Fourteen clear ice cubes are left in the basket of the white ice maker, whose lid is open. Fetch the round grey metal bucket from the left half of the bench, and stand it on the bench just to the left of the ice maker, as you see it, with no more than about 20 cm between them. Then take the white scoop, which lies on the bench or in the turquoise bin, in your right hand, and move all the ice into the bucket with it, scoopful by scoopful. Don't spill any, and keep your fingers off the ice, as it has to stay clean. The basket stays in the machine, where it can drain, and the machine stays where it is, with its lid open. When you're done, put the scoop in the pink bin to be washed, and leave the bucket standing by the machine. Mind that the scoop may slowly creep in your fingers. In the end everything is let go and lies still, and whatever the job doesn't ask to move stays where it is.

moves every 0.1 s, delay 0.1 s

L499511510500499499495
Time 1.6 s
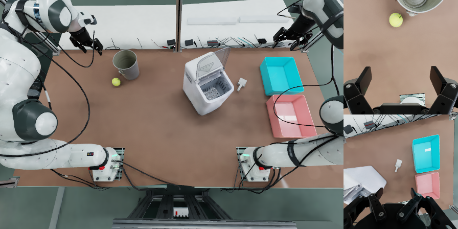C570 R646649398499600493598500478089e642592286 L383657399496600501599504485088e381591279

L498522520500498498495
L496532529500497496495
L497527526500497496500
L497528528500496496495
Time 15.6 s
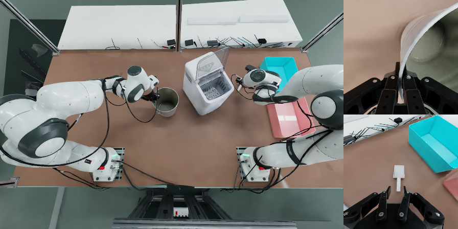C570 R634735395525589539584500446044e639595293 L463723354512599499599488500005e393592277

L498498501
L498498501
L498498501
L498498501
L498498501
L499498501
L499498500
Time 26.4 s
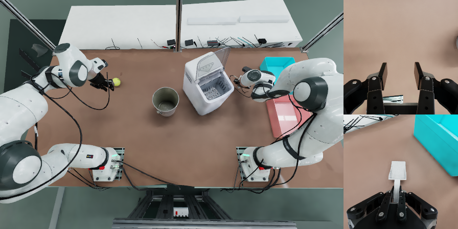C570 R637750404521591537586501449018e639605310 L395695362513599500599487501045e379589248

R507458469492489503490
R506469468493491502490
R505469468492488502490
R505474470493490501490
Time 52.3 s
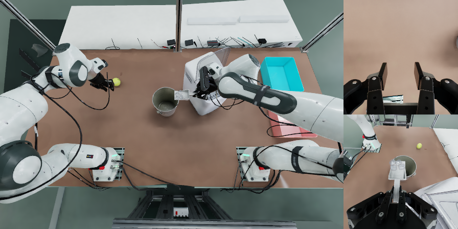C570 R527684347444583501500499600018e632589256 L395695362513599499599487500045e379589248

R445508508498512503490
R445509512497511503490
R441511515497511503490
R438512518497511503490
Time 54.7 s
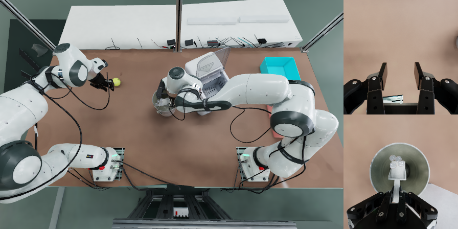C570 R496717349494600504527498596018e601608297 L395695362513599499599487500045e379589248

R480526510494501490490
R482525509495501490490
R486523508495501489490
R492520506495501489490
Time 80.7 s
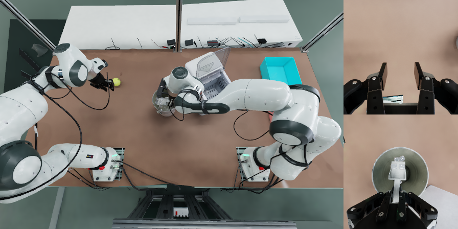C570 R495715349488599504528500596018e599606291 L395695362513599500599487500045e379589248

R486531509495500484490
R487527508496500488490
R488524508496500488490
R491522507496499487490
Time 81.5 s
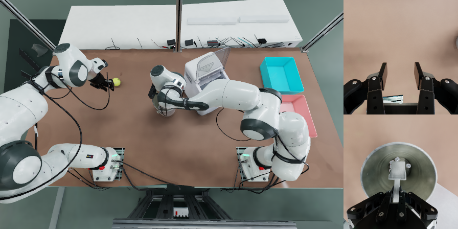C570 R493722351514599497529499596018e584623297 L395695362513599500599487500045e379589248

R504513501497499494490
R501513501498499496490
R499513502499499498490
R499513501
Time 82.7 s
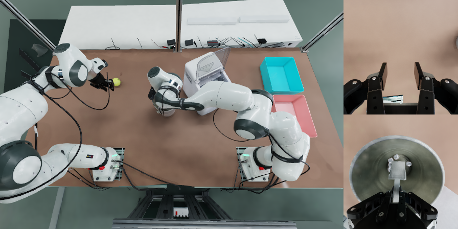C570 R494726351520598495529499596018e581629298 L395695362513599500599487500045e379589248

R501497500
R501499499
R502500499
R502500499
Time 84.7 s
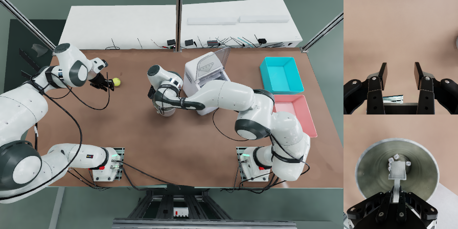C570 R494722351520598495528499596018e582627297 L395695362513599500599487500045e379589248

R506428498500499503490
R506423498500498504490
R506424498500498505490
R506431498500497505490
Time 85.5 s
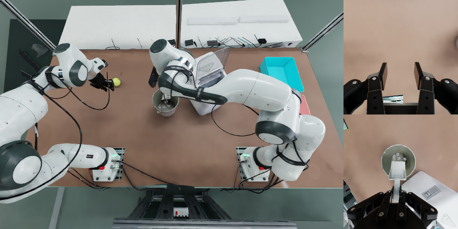C570 R502681350517599499522498597018e592612292 L395695362513599500599487500045e379589248

R523469501496491489490
R529470502497489486490
R530472503498488485490
R530477503499487485490
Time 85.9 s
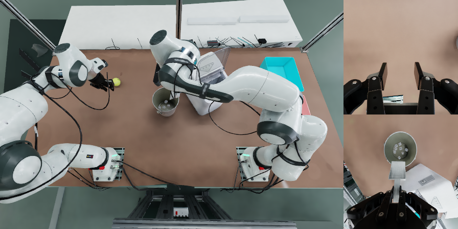C570 R513669349529596497512499599018e593611291 L395695362513599500599487500045e379589248

R529482503499487485490
R519490502500490489490
R521491502500489492490
R527489502501488494490
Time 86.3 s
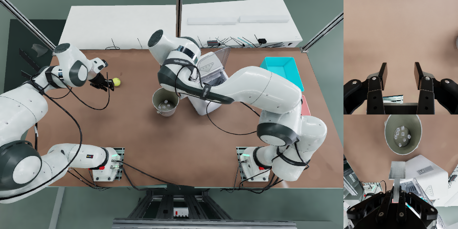C570 R524663349543590501500499600018e593611290 L395695362513599500599487500045e379589248

R524491501501490495490
R531489499501488497490
R536488500502484498490
R542489502503480499490
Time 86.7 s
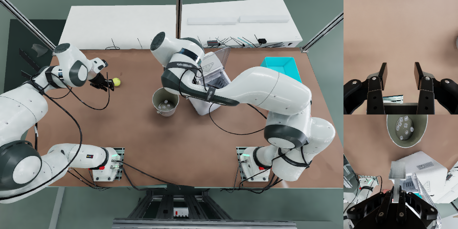C570 R532660350548587506489499599018e598606287 L395695362513599500599487500045e379589248

R546490502504479500490
R549493500504479500490
R550496499504480500490
R549501505505483499490
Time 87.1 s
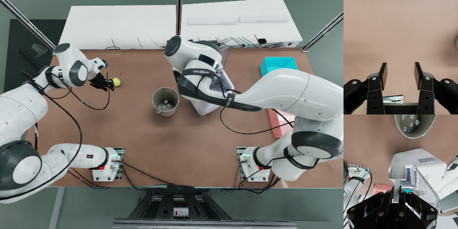C570 R545656351548586517470498596018e611596279 L395695362513599500599487500045e379589248

R546504513505485499490
R535505515505489499490
R530506522504491499490
R527506529504492499490
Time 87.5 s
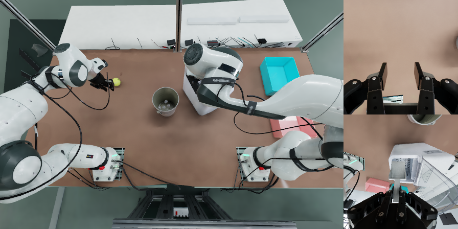C570 R560656354548584526458496591018e625590272 L395695362513599500599487500045e379589248

R526505533504492500490
R528507535505493499490
R530508533505494499490
R523507526504495499490
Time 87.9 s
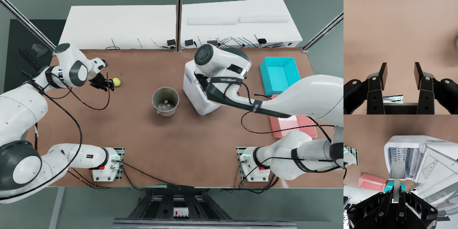C570 R570659363549582530453495588018e630589270 L395695362513599500599487500045e379589248

R521513522504496499490
R520518521504496499490
R517518519504496499490
R514523517504496500490
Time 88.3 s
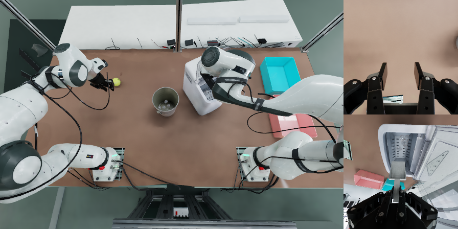C570 R579664369551579533451495587018e633589269 L395695362513599500599487500045e379589248

R509524514503496501490
R505522512503497502490
R501518510503497503490
R498514509503498504490
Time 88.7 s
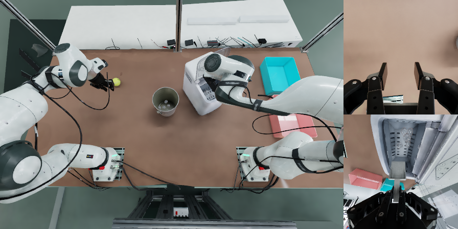C570 R584673371552579534449496586018e633589269 L395695362513599500599487500045e379589248

R497510509503498504490
R496507509503499504490
R496505509503499504490
R495503509503499504490
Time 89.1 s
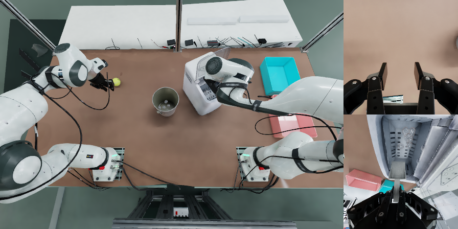C570 R585679372550580534448497585018e634589269 L395695362513599500599487500045e379589248

R495503509503499504490
R494504508503499504490
R494502508503499503490
R494499508504500503490
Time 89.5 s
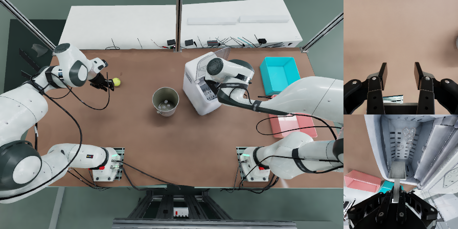C570 R585681372549580534447497585018e634589269 L395695362513599500599487500045e379589248

R493497508504500503490
R493495509504500503490
R493495509504500503490
R493495509504500503490
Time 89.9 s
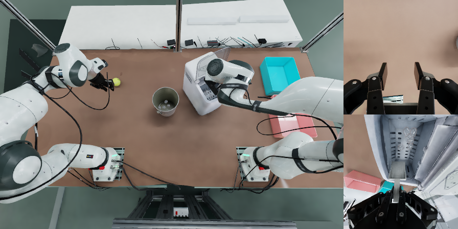C570 R585682372549580534447496585018e634589269 L395695362513599500599487500045e379589248

R494495507503500502490
R496496504
R497496502
R498497501
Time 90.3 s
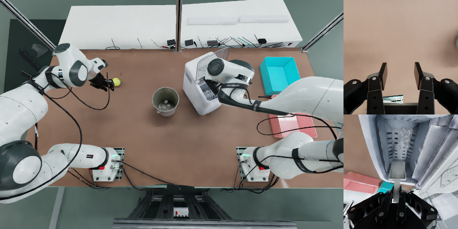C570 R584682374547580536447493585018e634589269 L395695362513599500599487500045e379589248

R498498501
R498498501
R498499501
hold
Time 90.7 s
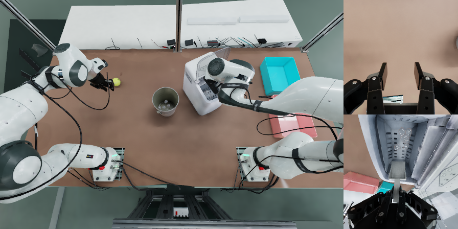C570 R584681374547581536447492585018e634589269 L395695362513599500599487500045e379589248

hold
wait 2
R498506500500501501490
R496511500500501503490
R492522499500502506490
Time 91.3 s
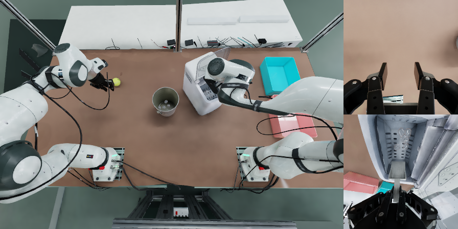C570 R584681374547581537447492585018e634589269 L395695362513599500599487500045e379589248

R489533499500502508490
R490539497499502506490
R493540495498502504490
R495536496495501506490
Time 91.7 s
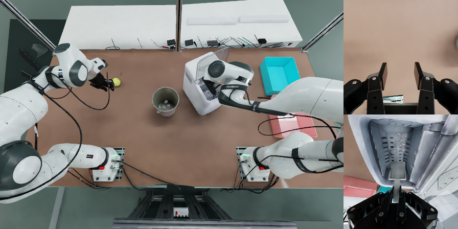C570 R581686375543582538449488585018e633589270 L395695362513599500599487500045e379589248

R497531497493501509490
R498526497491503512490
R498522495490503514490
R497519493489503515490
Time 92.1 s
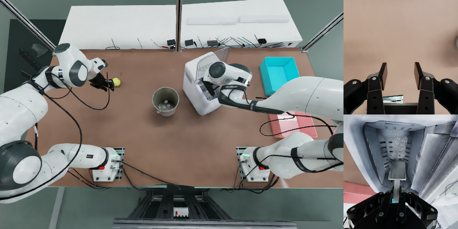C570 R580693375538586534451487586018e632589272 L395695362513599500599487500045e379589248

R496518491489503516490
R496518489489503516490
R496517488490504516490
R495515487490503516490
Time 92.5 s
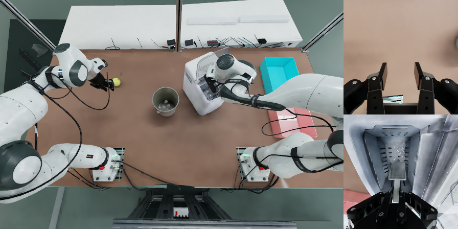C570 R580697375527593525456489589018e633589273 L395695362513599500599487500045e379589248

R492515486491503517490
R486515483492502517490
R483514481493502517490
R480514480493502516490
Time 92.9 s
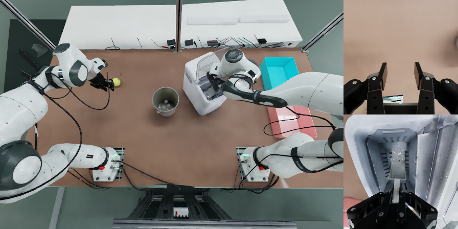C570 R579701374516597517460491591018e635589273 L395695362513599500599487500045e379589248

R481514480494501516490
R485510483493500516490
R490508486492499516490
R494504488492499517490
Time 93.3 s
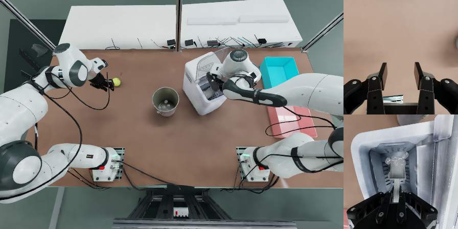C570 R574704371504599511463491592018e635589273 L395695362513599500599487500045e379589248

R495501489493499517490
R497498490493499517490
R498496490493499517490
R500493491493498518490
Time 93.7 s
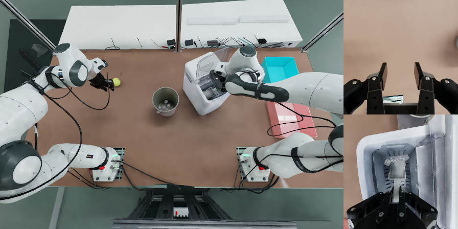C570 R573705370491600504463493593018e636589273 L395695362513599500599487500045e379589248

R501491492494498518490
R501490492493498518490
R501489490493498518490
R500489489492497518490
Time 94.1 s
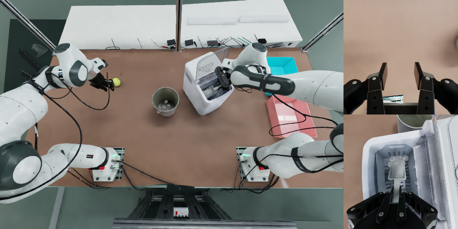C570 R575704371477597498462493592018e638589274 L395695362513599500599487500045e379589248

R498488490492497518490
R496487491492497519490
R494486494492497519490
R491485495494498516490
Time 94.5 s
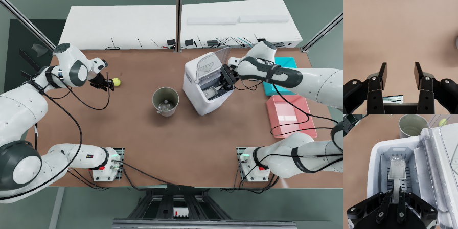C570 R576703370463592490460494592018e640589274 L395695362513599500599487500045e379589248

R488486496495498514490
R488489497496499510490
R489492498497500507490
R491494499498500506490
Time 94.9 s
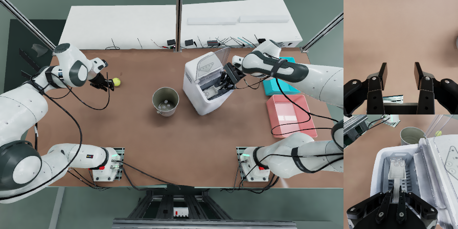C570 R575701369455588486459494591018e641589274 L395695362513599500599487500045e379589248

R492495500498500505490
R492495500498500505490
R492495500498500505490
R494496501499500504490
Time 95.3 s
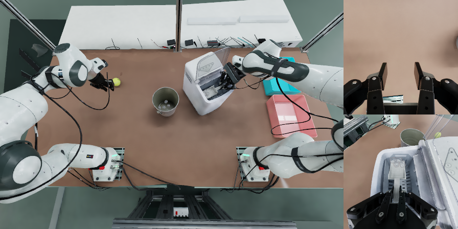C570 R574700368453587485459494591018e641589274 L395695362513599500599487500045e379589248

R496498501
R497500501
R498501500
R498501500
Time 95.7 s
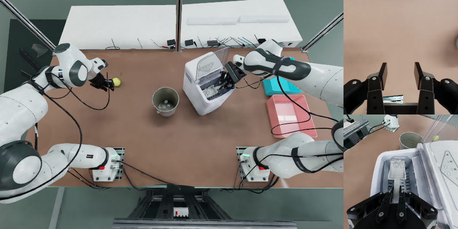C570 R574699368451586485459493591018e641589275 L395695362513599500599487500045e379589248

R498501500
R498501500
R498501500
R498501500
R498501499
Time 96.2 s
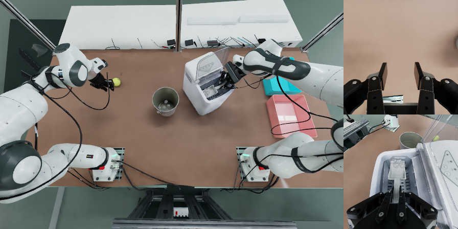C570 R573699369451586485459493591018e641589275 L395695362513599500599487500045e379589248

R498500499
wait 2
R499500499499501500490
R499500500
R501498501499503500490
R502497503498505499490
R505493505498505499490
R508489507499504499490
